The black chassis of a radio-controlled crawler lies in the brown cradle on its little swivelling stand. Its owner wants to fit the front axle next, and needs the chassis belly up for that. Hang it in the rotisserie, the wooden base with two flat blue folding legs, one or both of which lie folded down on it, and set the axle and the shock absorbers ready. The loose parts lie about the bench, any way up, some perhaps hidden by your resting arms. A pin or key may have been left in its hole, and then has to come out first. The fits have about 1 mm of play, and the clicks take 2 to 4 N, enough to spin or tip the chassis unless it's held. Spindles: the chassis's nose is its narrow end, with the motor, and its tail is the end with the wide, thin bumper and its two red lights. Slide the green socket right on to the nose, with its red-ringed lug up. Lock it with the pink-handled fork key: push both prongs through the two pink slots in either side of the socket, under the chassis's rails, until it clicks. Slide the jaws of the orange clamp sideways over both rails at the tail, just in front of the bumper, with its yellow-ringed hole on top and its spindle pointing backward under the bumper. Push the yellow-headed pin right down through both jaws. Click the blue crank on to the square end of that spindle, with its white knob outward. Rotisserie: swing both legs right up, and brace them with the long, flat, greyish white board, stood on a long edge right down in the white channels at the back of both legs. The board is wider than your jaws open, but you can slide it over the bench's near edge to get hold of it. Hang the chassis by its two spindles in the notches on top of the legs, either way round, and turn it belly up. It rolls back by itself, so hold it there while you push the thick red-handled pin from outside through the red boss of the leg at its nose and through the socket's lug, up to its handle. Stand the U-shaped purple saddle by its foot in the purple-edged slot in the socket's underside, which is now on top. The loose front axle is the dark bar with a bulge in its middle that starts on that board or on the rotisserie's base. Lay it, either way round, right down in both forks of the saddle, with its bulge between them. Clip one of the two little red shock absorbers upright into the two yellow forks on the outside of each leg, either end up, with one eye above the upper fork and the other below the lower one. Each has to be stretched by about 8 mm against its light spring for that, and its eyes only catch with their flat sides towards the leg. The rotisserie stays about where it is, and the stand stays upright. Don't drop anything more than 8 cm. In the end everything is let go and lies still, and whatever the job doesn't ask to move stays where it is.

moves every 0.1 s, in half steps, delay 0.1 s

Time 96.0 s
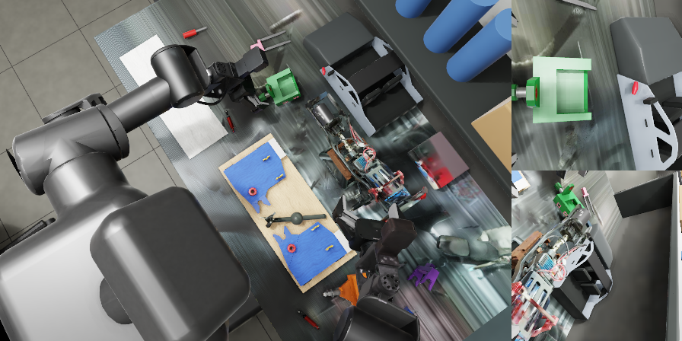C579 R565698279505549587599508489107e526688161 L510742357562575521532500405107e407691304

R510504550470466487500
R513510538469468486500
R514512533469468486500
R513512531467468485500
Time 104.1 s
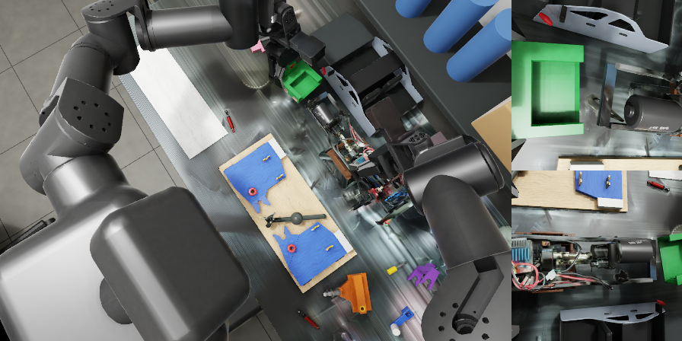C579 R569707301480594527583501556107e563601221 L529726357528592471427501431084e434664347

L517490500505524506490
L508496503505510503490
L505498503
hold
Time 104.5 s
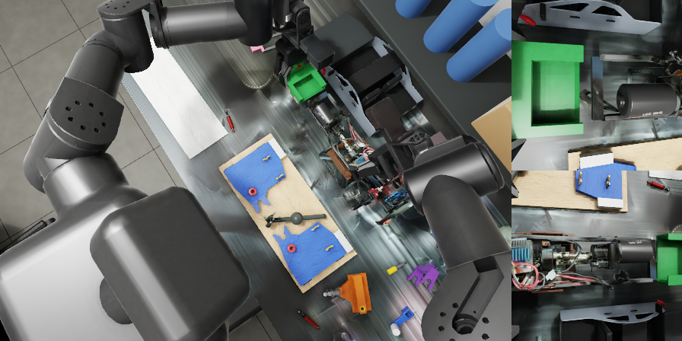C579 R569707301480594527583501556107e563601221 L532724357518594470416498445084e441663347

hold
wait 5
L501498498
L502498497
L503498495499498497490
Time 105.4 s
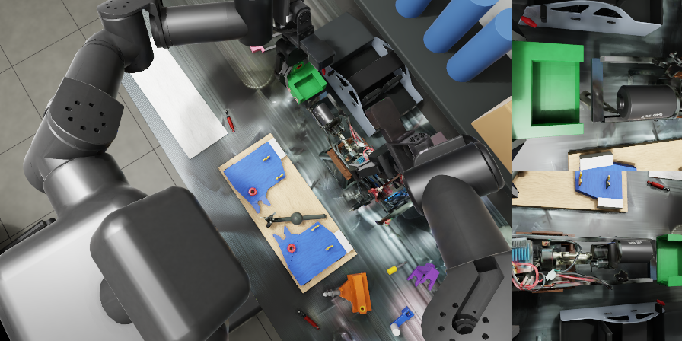C579 R569707301480594527583501556107e563601221 L533724357518594471417499445084e441663347

L504498493
L502500489
L505500489
L509502487
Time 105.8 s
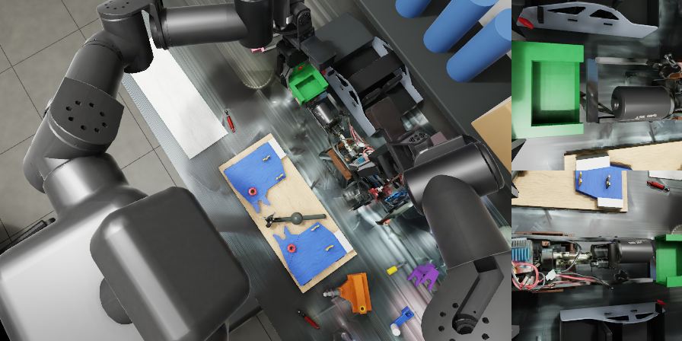C579 R569707301480594527583501556107e563601221 L533724356520594471417500444084e441663347

L510502485
L512500479
L515500474
L513500480
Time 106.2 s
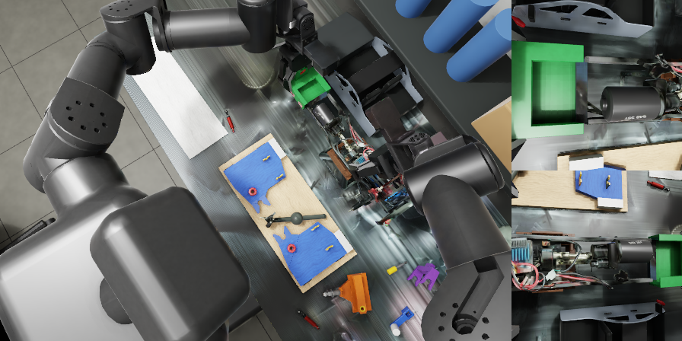C579 R569707301480594527583501556107e563601221 L535724352520594471417500444084e443664347

L511500483
L512500482
L515500478
L512498482
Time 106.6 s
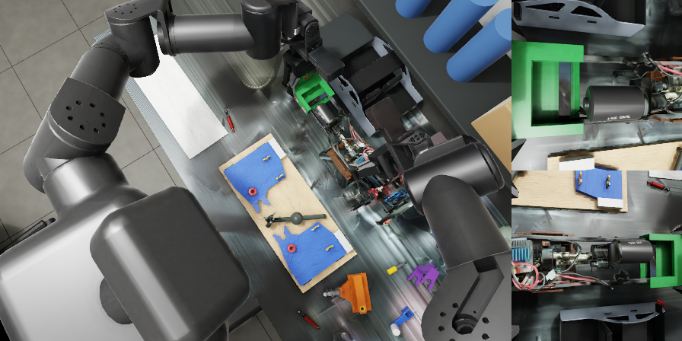C579 R569707301480594527583501556107e563601221 L538724349520594471417500444084e444665346

L511498483
L511500483
L510500485
L507500490
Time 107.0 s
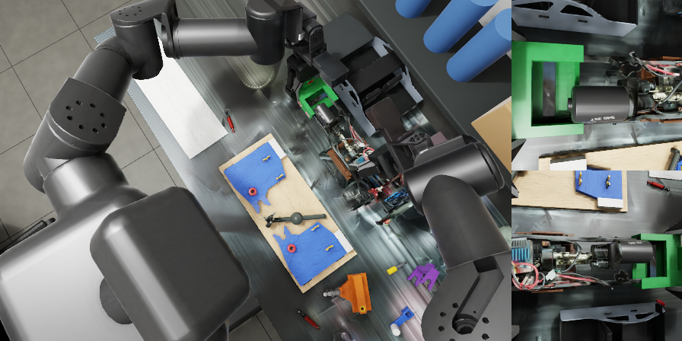C579 R569707301480594527583501556107e563601221 L540724346520594471417500444084e446666345

L505500489
L505500489
L508500488
L507500490
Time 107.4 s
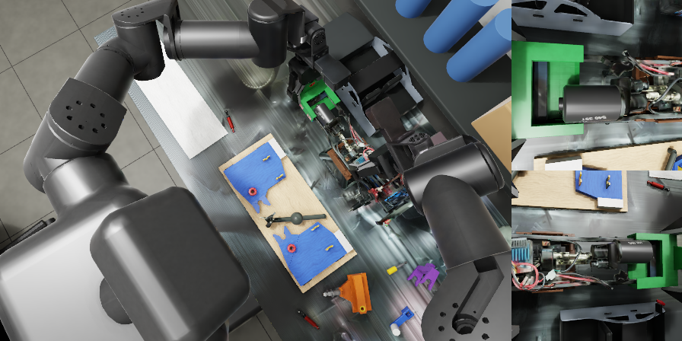C579 R569707301480594527583501556107e563601221 L541724344520594471417500444084e447666345

L507500490
L507500490
L507500490
L506498492
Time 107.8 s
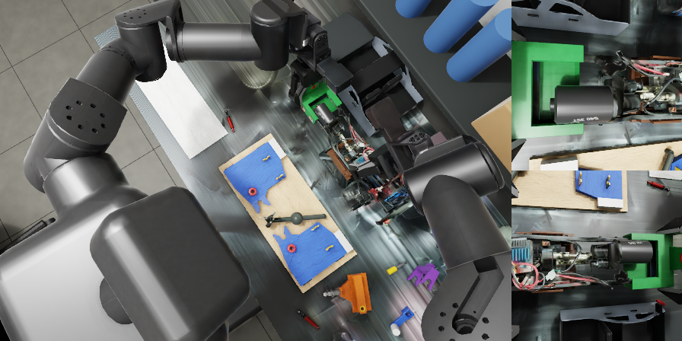C579 R569707301480594527583501556107e563601221 L542724343520594471417500444084e448667344

L507498490
L505500489
L504500491
L506500492
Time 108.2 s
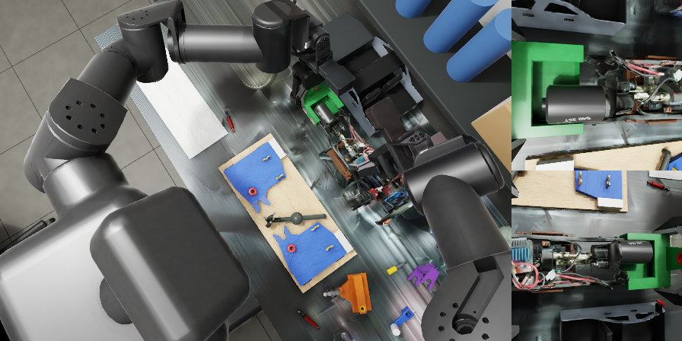C579 R569707301480594527583501556107e563601221 L543724342520594471417500444084e449667344

L507500490
L506500492
L502500494
L501500496
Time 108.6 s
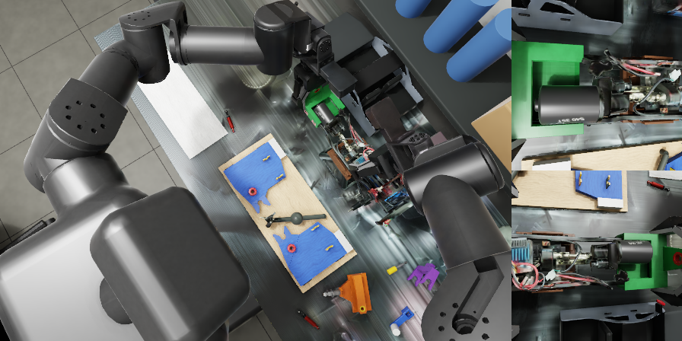C579 R569707301480594527583501556107e563601221 L544724341520594471417500444084e449667343

hold
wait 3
L500500500
L500500500500500500524
L500500500500500500524
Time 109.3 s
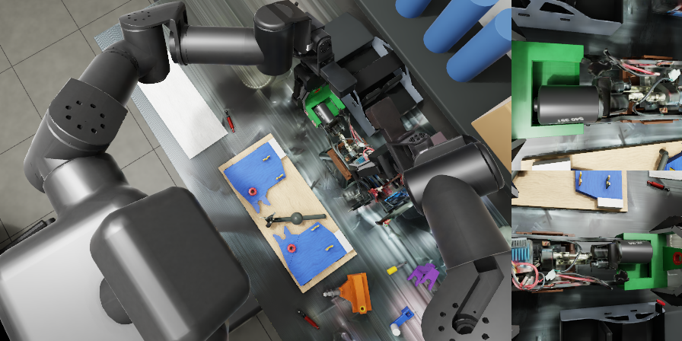C579 R569707301480594527583501556107e563601221 L544724340520594471417500444085e449667343

L500500500500500500521
L500502500500500500507
hold
hold
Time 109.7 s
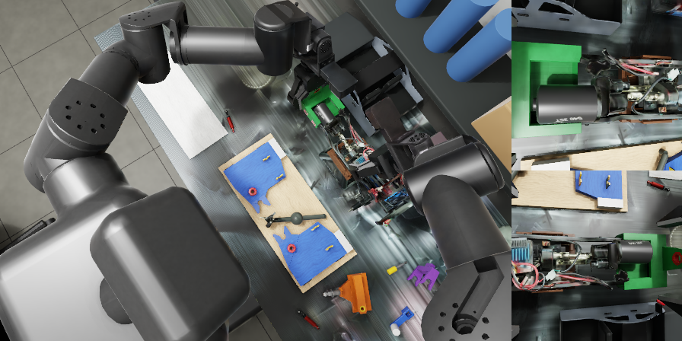C579 R569707301480594527583501556107e563601221 L544723340520594471417500444107e449667344

hold
L496484507
L492466512
L488448521
L485442526500496500500
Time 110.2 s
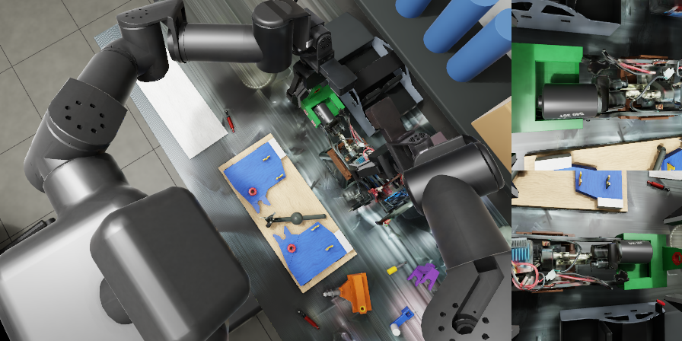C579 R569707301480594527583501556107e563601221 L542719341519594471417500444107e448666344

L481458531499490497500
L479478531499486497500
L468506536499476497478
L462520542498468496478
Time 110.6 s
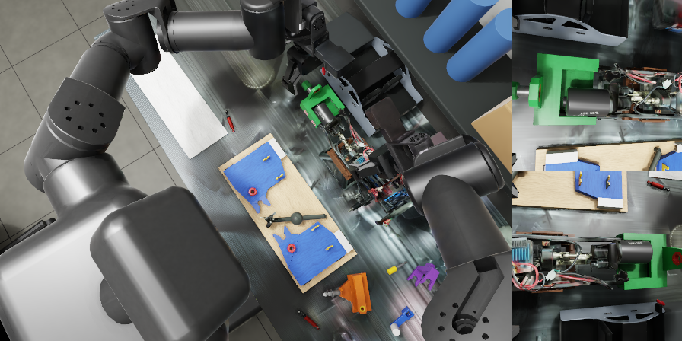C579 R569707301480594527583501556107e563601221 L539713347524593472422501437104e443664347

L450532548498462496462
L447536556498456496474
L445538557498456496472
L445536557498456496484
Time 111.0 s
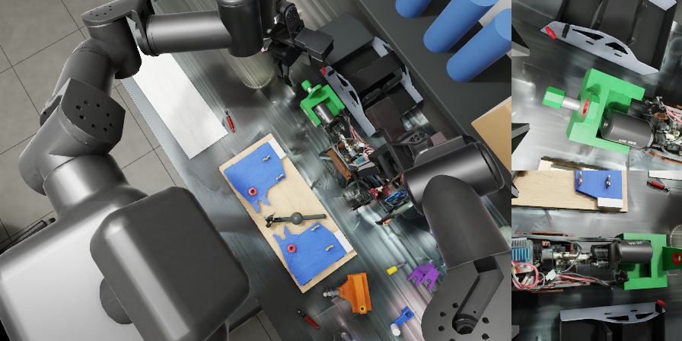C579 R569707301480594527583501556107e563601221 L530719358534592480443503418063e433667345

L442536557496454495491
L442538557496454495500
L443538556498456496500
L445538552496456495500
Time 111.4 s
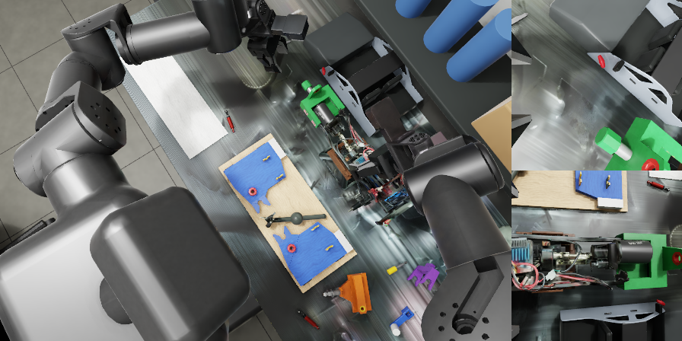C579 R569707301480594527583501556107e563601221 L519726370543590492473504404051e423671340

L446538555496456495500
L445538557496454495500
L445538557496454495500
L444538554495454494500
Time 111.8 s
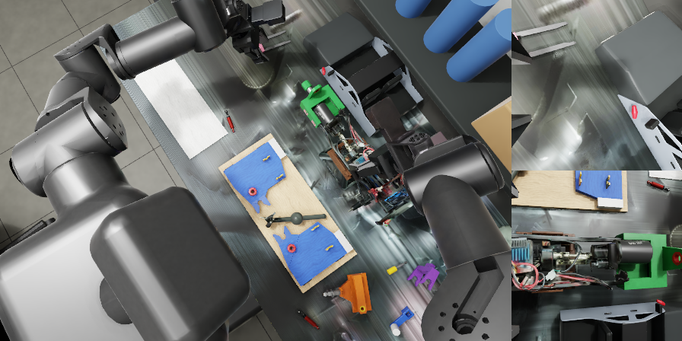C579 R569707301480594527583501556107e563601221 L510733380547588504501503400051e419677334

L449534550496458495500
L455530545496464495500
L468522534498474496500
L476516525499480497500
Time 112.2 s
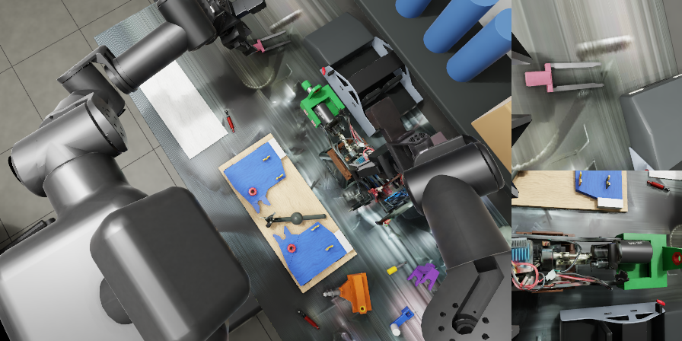C579 R569707301480594527583501556107e563601221 L500739391547587516531501405051e419684326

L487508513498490499500
L493504503
hold
hold
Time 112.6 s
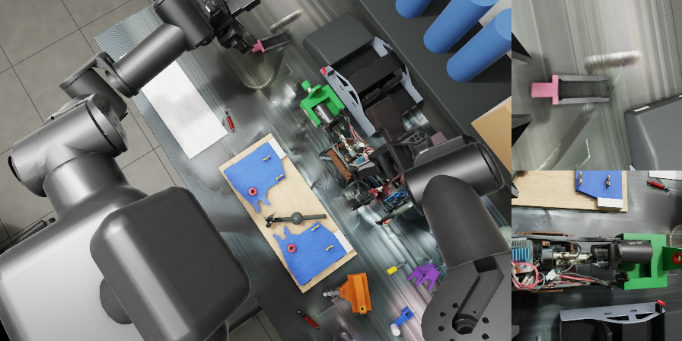C579 R569707301480594527583501556107e563602221 L497742394547586519539500408051e420686324

hold
R498512503 L507510504
R496524507 L513522506
R490536510 L518530505
R492540512e507542507 L519534503
R492540512498500499500e509546504 L521534505
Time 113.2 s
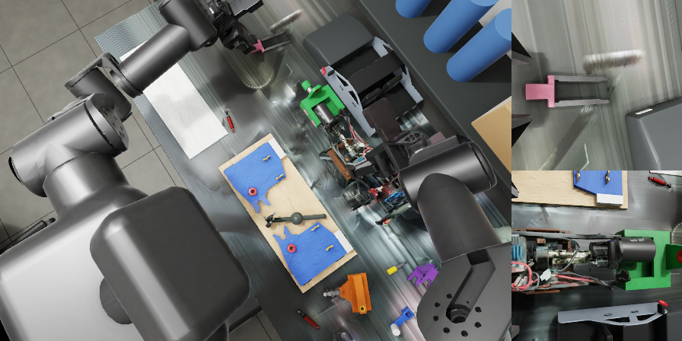C579 R569712302481594527583501556107e563605223 L499746395547586519539499408051e422686325

R488538514 L521534505
R488538514 L518532505
R491540513 L518530505
R492536512 L513518502502500501460
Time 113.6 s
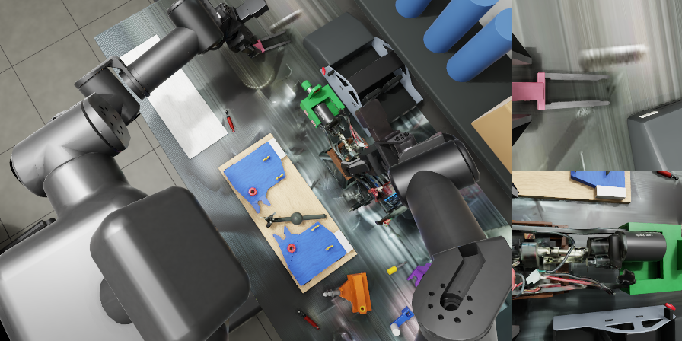C579 R568719305481594527583501556107e564613225 L503753396547586519539499408051e426687325

R493534510e503542502 L506506499502500501460
R494520505499500497460e506530495 L503500499500500500462
R491506503502502501460 L503500499500500500481
R496500502502500501460 L503500499500500500481
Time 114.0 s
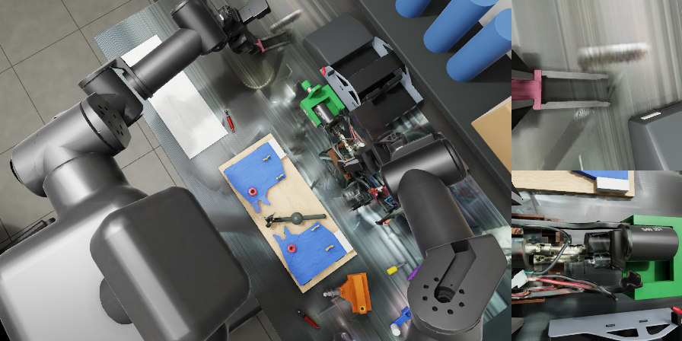C579 R567724306482595527583500555089e564619226 L504754397546586520539500408020e428687325

R500502500500500500460 L501502498500500500481
R500502500500500500460
R500502500500500500460
R500502500500500500460
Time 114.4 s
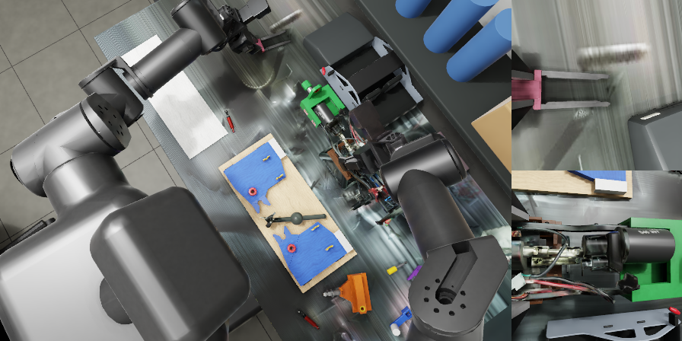C579 R566724306481594527583500556076e564619226 L504754397546586520539500408020e428687325

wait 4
L501482498
L501464498
L499446494
L493440488502502501490
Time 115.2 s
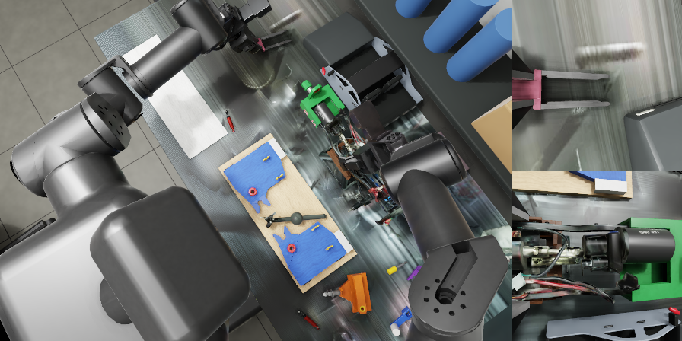C579 R566724306481594527583500556076e564619226 L504750396546587519539500408020e427687325

L485448461502506504490
L480454440503510507490
L471458418500512510490
L467454410501512513490
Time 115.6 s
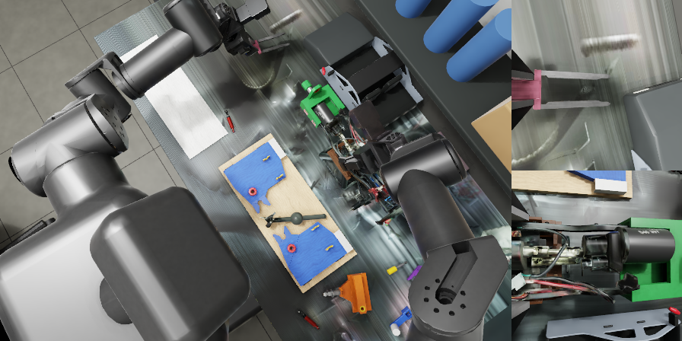C579 R566724306481594527583500556076e564619226 L501741388544588519536502407020e421686324

L468454405501514513490
L470454405502514511490
L477466417503514502490
L486474442503504507490
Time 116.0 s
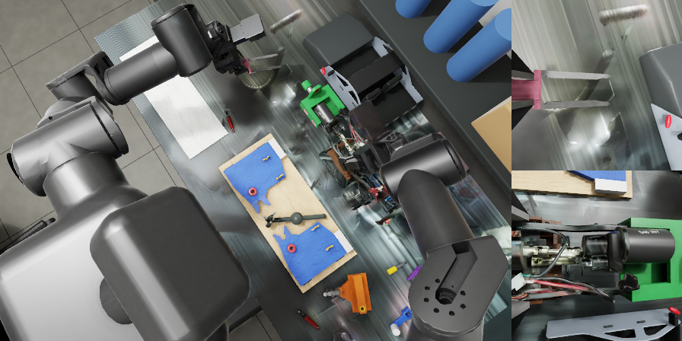C579 R566724306481594527583500556076e564619226 L494731367538591515526505404020e411684322

L486472432499502512490e460418577
L490458416502496511490e476430571
L496446381502492508490e485450550
L511438355502486501490e488470528
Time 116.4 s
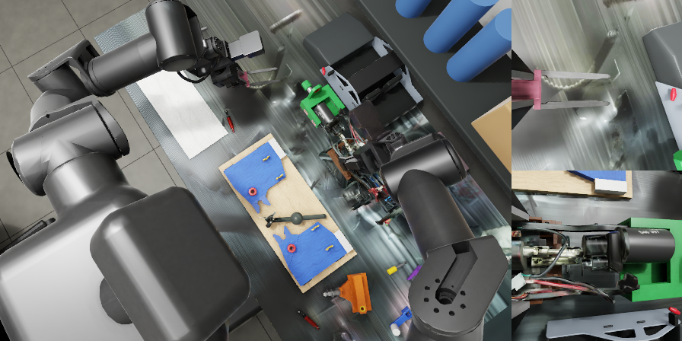C579 R566724306481594527583500556076e564619226 L494731357537592515524506403020e406679325

L525432338501480496490e487478515
L539438328498470489490e494498498
L547450324495462487490e504524473
L547468331490460486490
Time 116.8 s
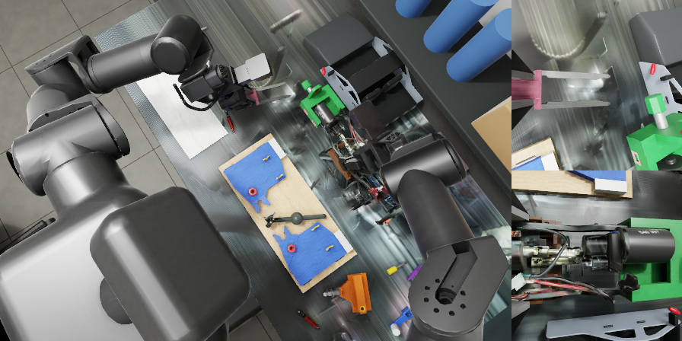C579 R566724306481594527583500556076e564619226 L500726343541589520529508405020e405678327

L551482343490462486490e529566425
L548492383490476486490
L538496427496488488490
L529496471500492493490
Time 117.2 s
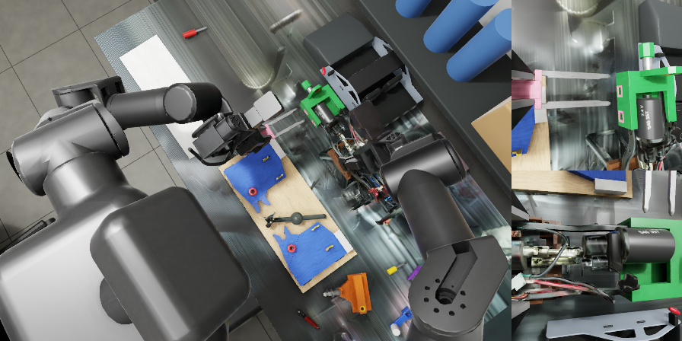C579 R566724306481594527583500556076e564619226 L510721316544585528553500415020e410688314

L525498485
L516498501
L506498499e502496511
Le496494509
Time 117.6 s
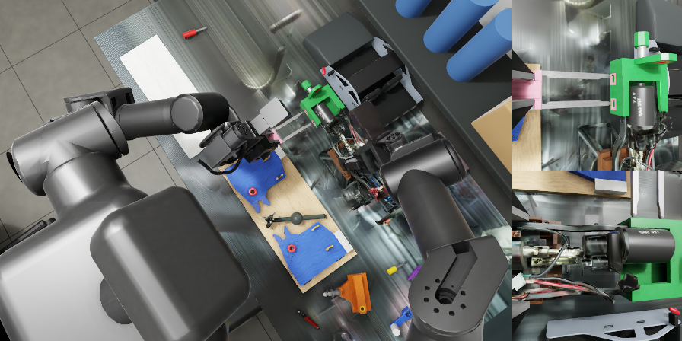C579 R566724306481594527583500556076e564619226 L514721313545584529556499417020e413691311

hold
hold
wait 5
L504500498500498500490
L508500496
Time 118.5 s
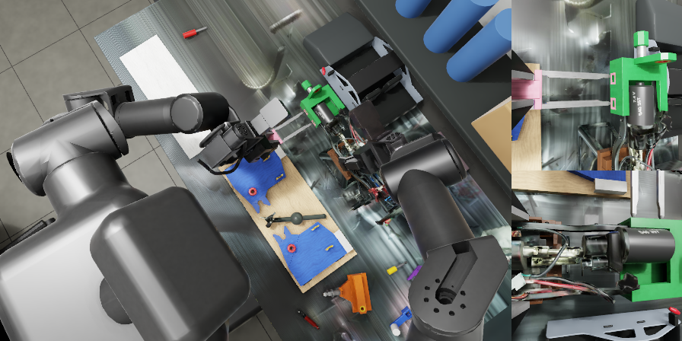C579 R566724306481594527583500556076e564619226 L514721313545584529555499417020e414691312

L510500500
L510500507
L510502507
L510502507
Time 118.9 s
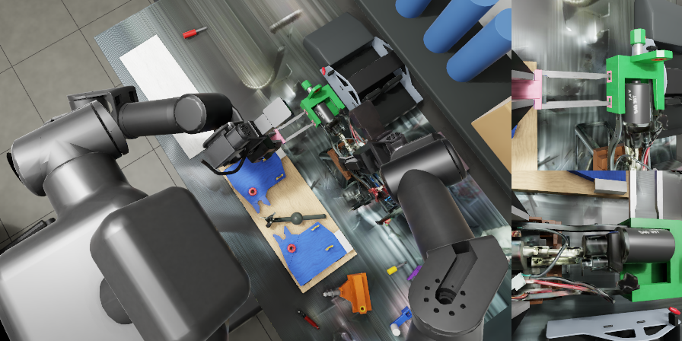C579 R566724306481594527583500556076e564619226 L516721314545584529556499417020e415691313

L513502509e509494518
L515500510e511492522
L519500515
L523500516
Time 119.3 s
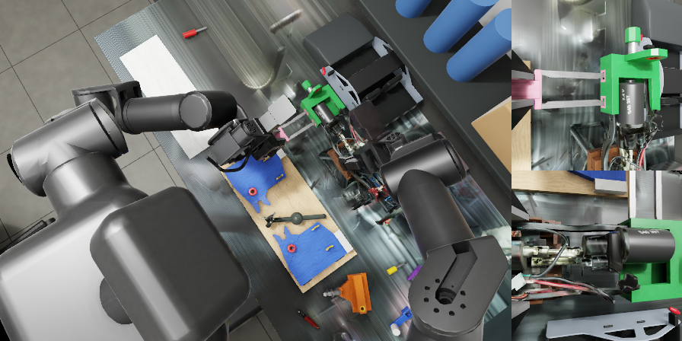C579 R566724306481594527583500556076e564619226 L519721315545584529556499417020e418691315

L517500511
L518500510
L523500513e518494520
L518500510e513492521
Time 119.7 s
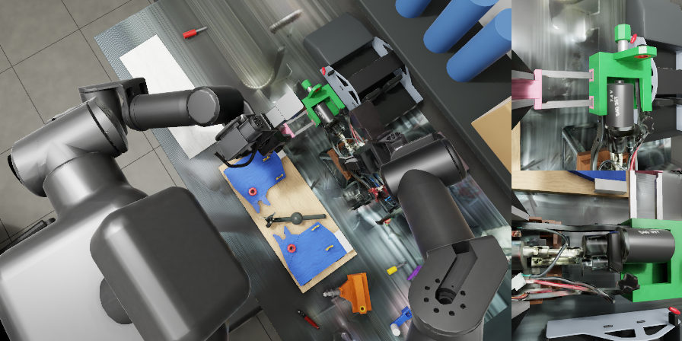C579 R567724306481594527583500556076e564619226 L523721318545584529556499417020e421691317

L515500513
L519500515
L518500512
L516500508
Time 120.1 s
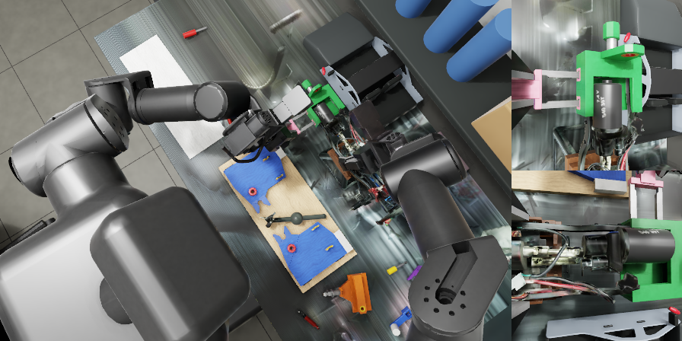C579 R567724306481594527583500556076e564619226 L526721320545584529556499417020e424690320

L516500508e512492515
L518500510e511490520
L510500510
L509500508
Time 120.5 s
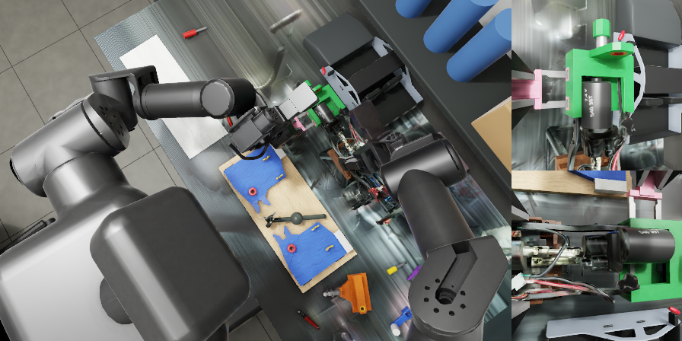C579 R567724306481594527583500556076e564619226 L529721322545584529556499417020e427688323

L510500510
L512500508
L513500506
L509500504e504490515
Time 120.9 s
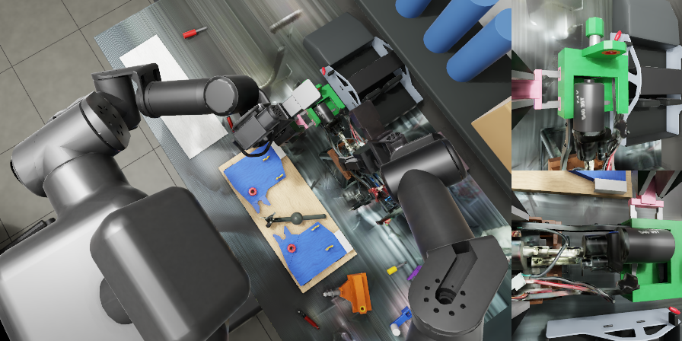C579 R567724306481594527583500556076e564619226 L531721323545584529556499417020e429688324

L509500504e503488517
L507500507
L507500507
L505500506
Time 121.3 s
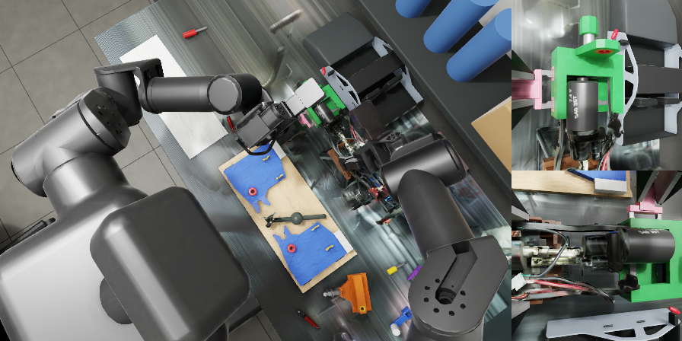C579 R567724306481594527583500556076e564619226 L533721324545584529556499417020e430687326

L507500504
L508500506
L508500506e505490513
L506500502e502488516
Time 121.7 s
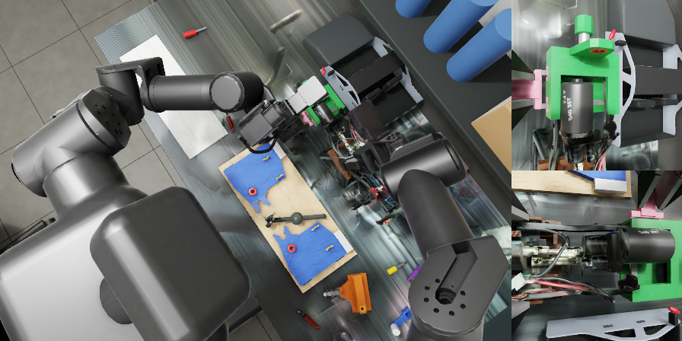C579 R567724306481594527583500556076e564619226 L534721325545584529556499417020e431686326

L505500503
L508500506
L509500508
L505500503
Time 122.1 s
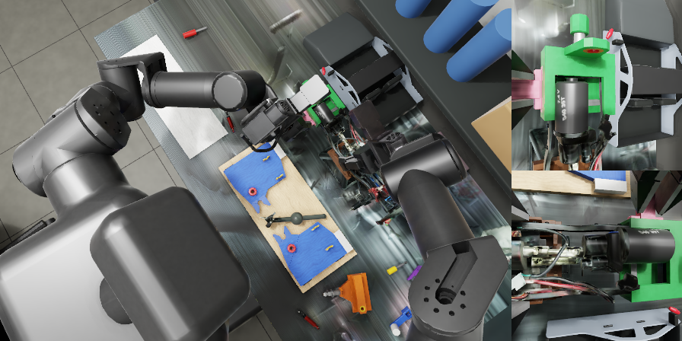C579 R567724306481594527583500556076e564619226 L535721326545584529556499417020e432685329

hold
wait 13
L500500500
R498500499500500500531 L500500500500498500531
R498500499500500500531 L500500500500498500531
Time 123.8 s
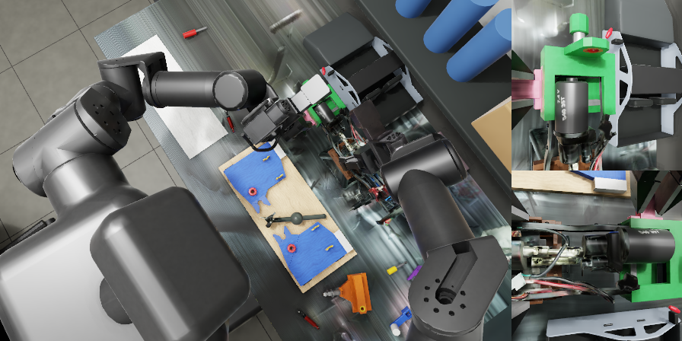C579 R567724306482594528583500555077e564619226 L535721326545585529556499417022e433685329

R500500500499500502527 L498500499500500500526
R505496503500500500510 L497500501500500500508
R505494503
R504494505
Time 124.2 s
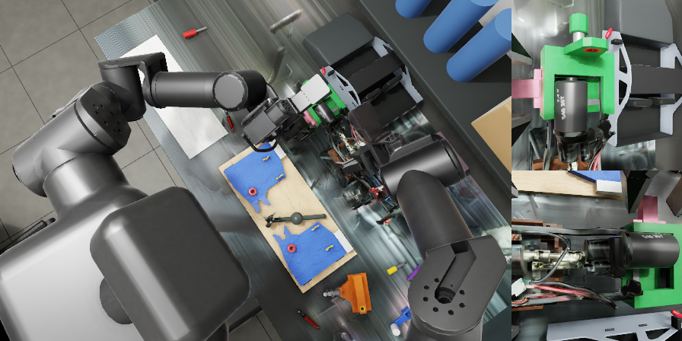C579 R566725306481594527583501556107e564619226 L535721326545584529556499417050e433685329

R504494505
R505494503
R508476498 L492486494
R511458495 L483468489
R518438491e514472466 L483458486501504496500
R518428488501504498500e515466460 L486456485500506493500e482476526
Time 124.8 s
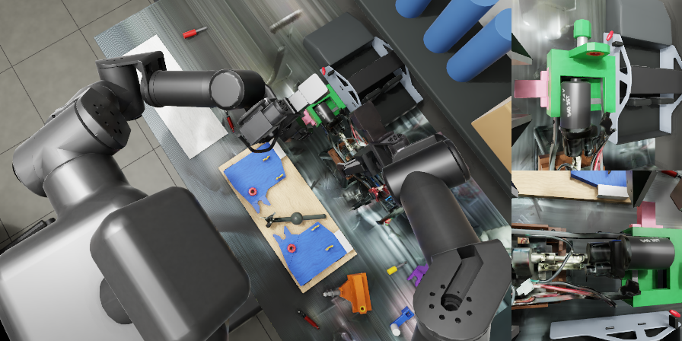C579 R567721304481595526583501557107e565616223 L533717324545584529556498417050e431684329

R511432488502512501500 L502464487499516487523e480470533
R502440487500516500500 L521472487500524483523
R496454481498526499478 L530474491502530479537
R489458478497536501478 L536470490501536474525
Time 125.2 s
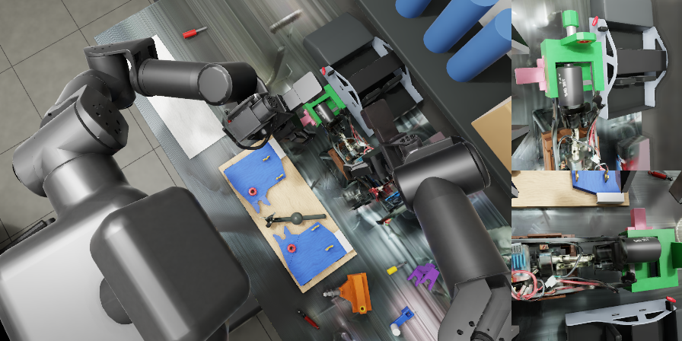C579 R568711300483595526586502550107e567611217 L534711321555580522546493412069e428680334

R485460473494540501462 L534470492501536474528
R485458473494542501474 L533474491501536477516
R482458473496544499467 L533478491504540483509
R483458472496544499479 L532480493507542486500
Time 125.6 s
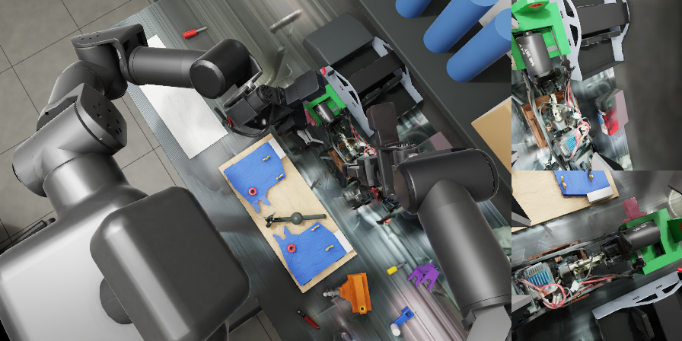C579 R564704293492596526598503518062e568606212 L543704317575567500513486402106e425675338

R483466469494542501488 L532486495510542492500
R488474468494542498500 L528494495512544501500
R489492463492542494500 L528494497515544503500
R489506459490542490500 L527496499517542504500
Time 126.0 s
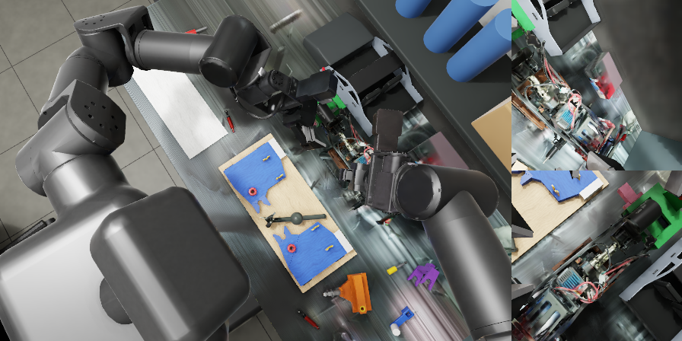C579 R560699286501598522599502486046e569604207 L549702315574564479479492402107e430669343

R488526453486540488500 L528500497514542507500
R489540452485538487500 L529502496516542508500
R490554447483536486500 L532504493518540512500
R487564445484536484500 L531506490519538515500
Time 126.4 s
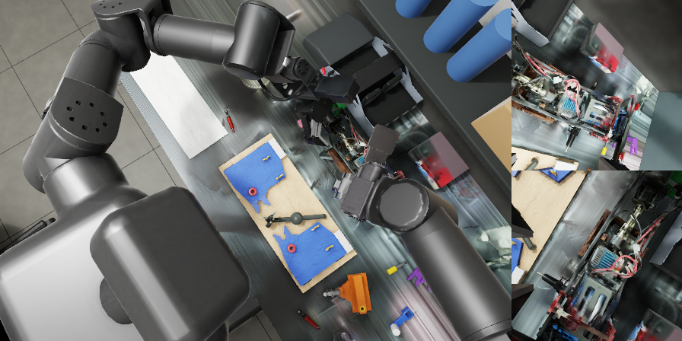C579 R558706276516598509590490457046e569605206 L554702314561571465450500414107e442662348

R485568444482536483500 L534510492519538518500
R483570443481536485500 L534514492521536519500
R485568447481536485500 L534514492523534520500e591464487
R485570444481536485500 L533514491521534522500
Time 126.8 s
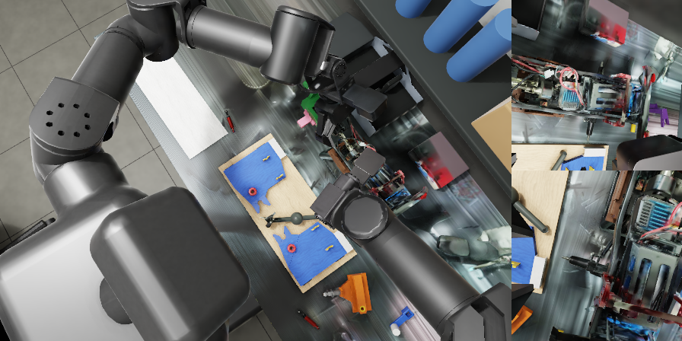C579 R557719265529595491572472437046e570614209 L560705312539583461428502431107e458654348

R484568441486536485500e500566517 L527512489516526516500
R482566434489538488500 L521510497512518511500
R478556425500538490500 L510506500505508506500
R480546419508534491500 L506500502
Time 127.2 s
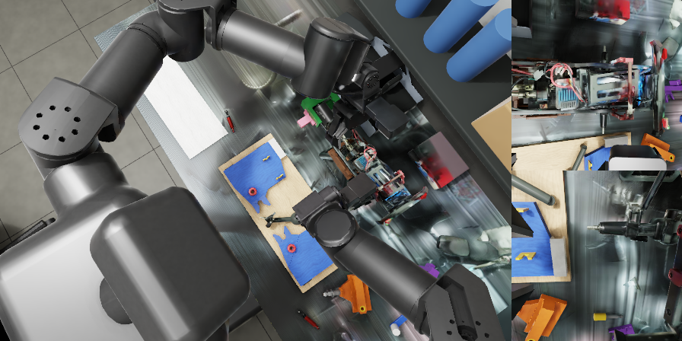C579 R554733252534590475548460422046e570626211 L564707310524590464417500445107e471648345

R478532408521532495500
R478520405528530497500e516512431
R476512399532526500500e511506423
R485504405536522498500
